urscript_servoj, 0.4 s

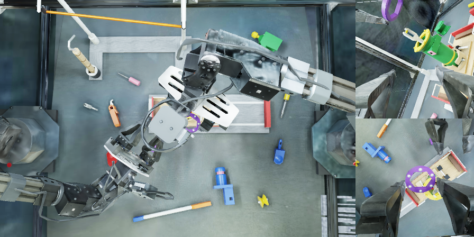R joints -17 19 -30 25 98 -64, 45 -13 263, -39 12 -91, 58 80 -15, 45. L joints -27 11 43 101 79 -90, 35 69 182, 75 -67 -2, -40 -42 -81, 57. Camera -3 4 857, 8 2 -100, 1 -100 -2
servoj([-0.3009, 0.3355, -0.5167, 0.4318, 1.7169, -1.1191]) # right
rq_move(57) # right
servoj([-0.4748, 0.1886, 0.7427, 1.7542, 1.3834, -1.5688]) # left
rq_move(4) # left

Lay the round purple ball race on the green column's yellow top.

servoj([-0.1654, 0.4455, -0.7199, -0.0346, 1.8519, -1.2027]) # right
rq_move(255) # right
servoj([-0.4663, 0.1933, 0.7673, 1.7489, 1.3703, -1.5784]) # left
rq_move(0) # left
